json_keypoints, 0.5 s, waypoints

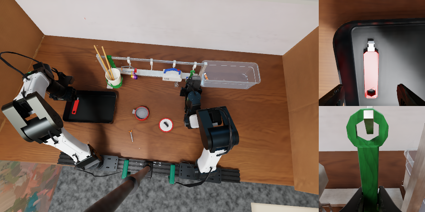R 454 -173 127, 99 2 -15, 2 -100 0, 13. L 304 450 78, 8 0 -100, 3 -100 0, 50. Camera 17 -44 871, 34 2 -94, 10 -100 1
{"right": {"points": [335.8, -175.3, 145.1, 454.1, -156.7, 127.2, 454.7, -189.5, 127.1]}, "left": {"points": [294.0, 449.6, 197.1, 304.8, 415.1, 77.5, 302.9, 485.1, 77.6]}}

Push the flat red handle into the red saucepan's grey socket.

{"right": {"points": [336.1, -175.9, 145.4, 454.5, -152.0, 128.3, 455.3, -195.5, 128.3]}, "left": {"points": [293.5, 449.7, 197.3, 304.6, 415.1, 77.7, 302.7, 485.1, 77.8]}}
